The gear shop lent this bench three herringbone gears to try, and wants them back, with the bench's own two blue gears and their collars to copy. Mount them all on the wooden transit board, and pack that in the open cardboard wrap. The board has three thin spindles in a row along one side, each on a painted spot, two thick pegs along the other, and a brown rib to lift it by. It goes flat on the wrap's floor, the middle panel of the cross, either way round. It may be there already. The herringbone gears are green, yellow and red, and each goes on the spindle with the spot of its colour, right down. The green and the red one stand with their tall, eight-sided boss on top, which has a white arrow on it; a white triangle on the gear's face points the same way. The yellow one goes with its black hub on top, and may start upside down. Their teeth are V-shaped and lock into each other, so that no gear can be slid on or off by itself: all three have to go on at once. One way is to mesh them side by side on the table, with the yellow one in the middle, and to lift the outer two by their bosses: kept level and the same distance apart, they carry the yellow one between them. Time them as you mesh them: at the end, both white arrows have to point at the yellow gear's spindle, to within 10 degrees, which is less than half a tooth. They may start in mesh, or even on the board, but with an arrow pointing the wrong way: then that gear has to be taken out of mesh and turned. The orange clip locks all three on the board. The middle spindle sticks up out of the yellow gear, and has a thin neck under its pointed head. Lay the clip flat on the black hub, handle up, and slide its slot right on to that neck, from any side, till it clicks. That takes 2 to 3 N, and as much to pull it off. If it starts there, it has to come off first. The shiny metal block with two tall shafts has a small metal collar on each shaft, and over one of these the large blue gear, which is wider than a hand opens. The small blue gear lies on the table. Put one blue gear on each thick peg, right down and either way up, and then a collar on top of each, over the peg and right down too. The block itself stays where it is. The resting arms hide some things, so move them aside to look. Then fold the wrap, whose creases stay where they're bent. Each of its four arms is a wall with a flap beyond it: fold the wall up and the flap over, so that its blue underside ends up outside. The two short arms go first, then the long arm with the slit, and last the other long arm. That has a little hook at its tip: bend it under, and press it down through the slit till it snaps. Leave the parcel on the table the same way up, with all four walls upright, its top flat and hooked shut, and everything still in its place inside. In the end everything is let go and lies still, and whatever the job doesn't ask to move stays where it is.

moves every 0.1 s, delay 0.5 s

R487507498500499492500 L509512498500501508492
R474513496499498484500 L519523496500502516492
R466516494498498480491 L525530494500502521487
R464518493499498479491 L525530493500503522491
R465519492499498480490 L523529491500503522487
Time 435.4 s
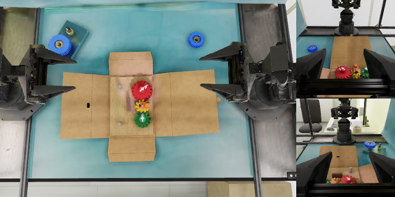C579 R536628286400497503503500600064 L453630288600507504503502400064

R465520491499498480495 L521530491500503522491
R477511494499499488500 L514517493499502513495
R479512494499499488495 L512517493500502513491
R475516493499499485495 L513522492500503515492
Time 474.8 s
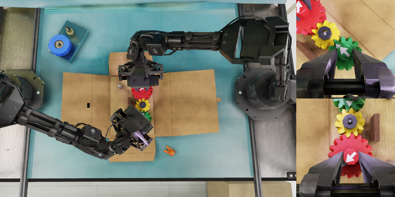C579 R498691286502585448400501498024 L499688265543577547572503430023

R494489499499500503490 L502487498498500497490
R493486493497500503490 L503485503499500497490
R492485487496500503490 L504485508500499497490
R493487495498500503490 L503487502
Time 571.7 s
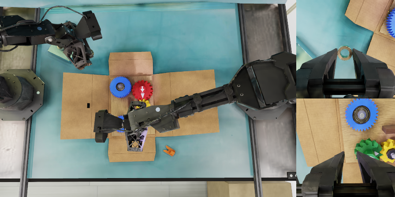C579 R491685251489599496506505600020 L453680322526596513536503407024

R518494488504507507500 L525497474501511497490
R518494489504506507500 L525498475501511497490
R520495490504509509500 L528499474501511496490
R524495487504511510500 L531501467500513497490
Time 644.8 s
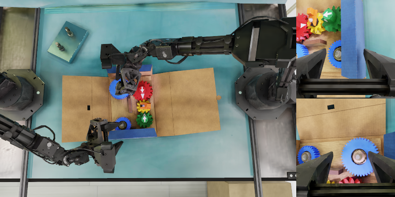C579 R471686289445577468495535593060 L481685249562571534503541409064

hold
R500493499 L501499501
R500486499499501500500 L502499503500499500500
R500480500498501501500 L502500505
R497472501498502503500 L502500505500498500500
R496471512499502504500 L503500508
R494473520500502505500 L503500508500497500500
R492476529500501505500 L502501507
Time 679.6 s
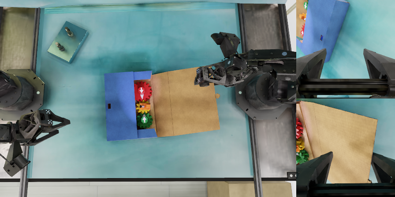C579 R548678294466594500594534505061 L436666251562578507429560462063

R463476498
R475483500
R475485500
R468485499
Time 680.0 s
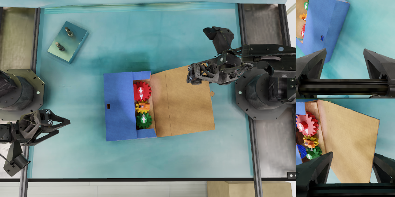C579 R539669293466594500594534505061 L436666251562578507429560462063

R476487499
R474487498
R468486499
R475487499
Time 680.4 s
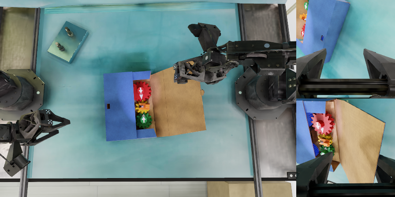C579 R529664292466594500594534506061 L436666251562578507429560462063

R473488499
R467486499
R464488499
R466489499
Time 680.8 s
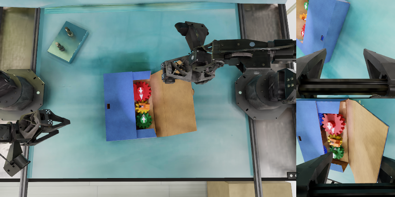C579 R519661291467594500594533505061 L436666251562578507429560462063

R479490499
R491491500
R506490499501500499500
R515489498502500495500
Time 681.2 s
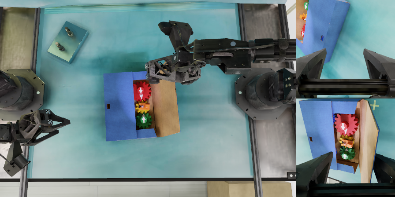C579 R508659291467594500594533506061 L436666251562578507429560462063

R517491493502500489500
R515491490502499485500
R512494488502499483500
R511495488502499482500
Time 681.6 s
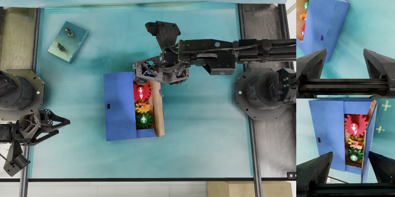C579 R502659290467595500594533506061 L436666251562578507429560462063

R508494493502500489500
R507494495501500491500
R507493496501501491500
R507494494501501489500
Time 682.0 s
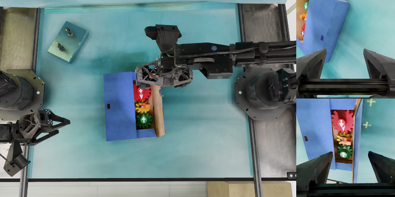C579 R507659288480598501598520506061 L436666251562578507429560462063

R505493496501500494500
R505493497502500494500
R506493497501500493500
R507494495501501492500
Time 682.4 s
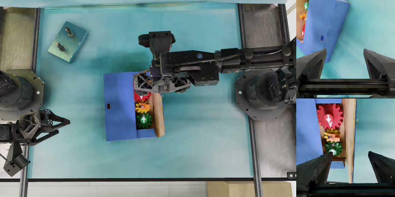C579 R510660284500600503600499507061 L436666251562578507429560462063

R507494495501501492500
R504492498501501496500
R503491499
R502491501
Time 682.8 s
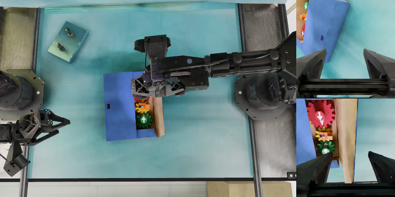C579 R511660282510599504599490507061 L436666251562578507429560462063

R502491502
R502491502
R502491501
R501492502
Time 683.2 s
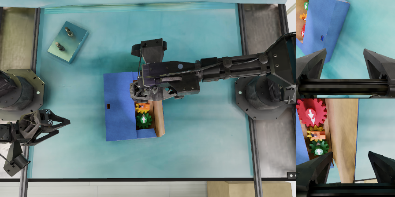C579 R513661280521598505597479507061 L436666251562578507429560462063

R501492502
R500494501
R500497500
hold
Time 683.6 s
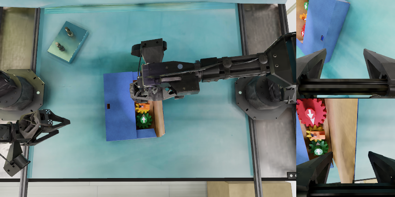C579 R513661280521598505597478507061 L436666251562578507429560462063

hold
hold
R501502500500499501500
R502506501
